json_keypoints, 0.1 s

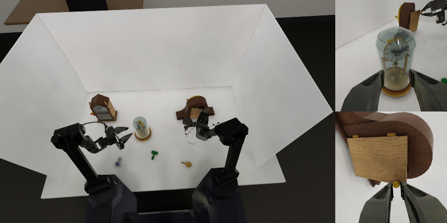R 401 -260 132, 88 -23 -42, 40 -12 91, 10. L 313 193 132, 54 -80 -26, -83 -55 -2, 39. Camera -163 -31 1092, 53 -1 -85, -6 -100 -2
{"right": {"points": [295.9, -232.7, 182.1, 395.4, -258.4, 118.4, 407.3, -261.9, 145.4]}, "left": {"points": [248.6, 288.6, 163.3, 289.0, 176.2, 131.8, 337.9, 208.8, 133.1]}}

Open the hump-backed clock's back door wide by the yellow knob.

{"right": {"points": [274.3, -192.0, 180.2, 369.9, -229.4, 116.6, 380.1, -233.5, 139.6]}, "left": {"points": [248.7, 288.4, 163.1, 289.1, 176.0, 131.6, 338.0, 208.5, 132.9]}}
